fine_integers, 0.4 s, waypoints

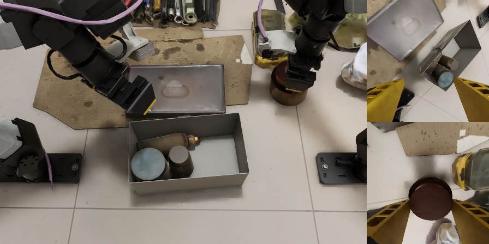R 209 -218 76, 1 12 -99, 98 -18 -1, 70. L 85 129 167, -5 -37 -93, -60 -73 33, 93. Camera -258 -6 707, 47 5 -88, 2 -100 -5
20860,-21848,7550,-23524,-19514,-1329,6969,8490,12923,16686,26147,-8870,968,9287

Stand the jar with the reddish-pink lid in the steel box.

20862,-21870,7580,-23524,-19514,-1329,2830,10562,15762,17677,26250,-4905,216,9435
